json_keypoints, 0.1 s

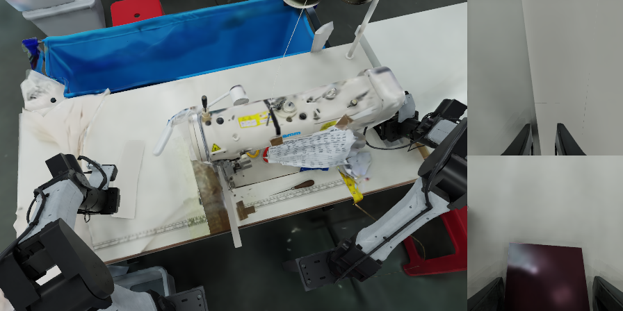R 369 -536 13, 73 13 -67, 17 -98 0, 62. L 313 331 16, 9 -2 -100, -24 -97 0, 19. Camera 63 38 811, 36 -10 -93, -26 -97 0
{"right": {"points": [281.2, -551.3, 93.8, 361.7, -495.0, 13.5, 376.1, -576.0, 13.2]}, "left": {"points": [302.5, 334.0, 135.4, 308.7, 312.4, 16.0, 317.9, 350.0, 15.9]}}

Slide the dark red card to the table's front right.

{"right": {"points": [279.9, -550.9, 91.4, 360.8, -500.4, 10.8, 372.7, -568.3, 9.7]}, "left": {"points": [299.0, 331.4, 129.8, 304.8, 318.0, 10.1, 310.2, 340.0, 10.1]}}
